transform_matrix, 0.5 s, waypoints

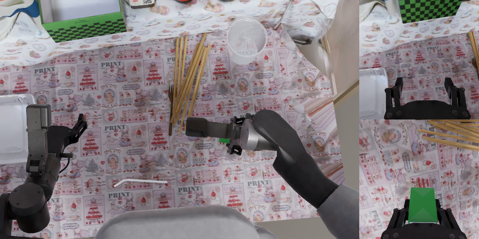R 299 -158 96, 20 12 -97, 96 -20 18, 40. L 355 222 219, 78 -13 -61, -16 -99 1, 72. Camera 85 -10 1309, 21 -2 -98, -10 -99 0
right matrix: 0.171 0.964 0.204 0.299 0.973 -0.198 0.120 -0.158 0.156 0.178 -0.971 0.096; gripper: 0.040
left matrix: 0.600 -0.160 0.784 0.355 -0.089 -0.987 -0.133 0.222 0.795 0.010 -0.606 0.219; gripper: 0.072

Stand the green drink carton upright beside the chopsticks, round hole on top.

right matrix: 0.061 0.997 0.043 0.325 0.973 -0.050 -0.227 -0.142 -0.225 0.055 -0.973 0.086; gripper: 0.029
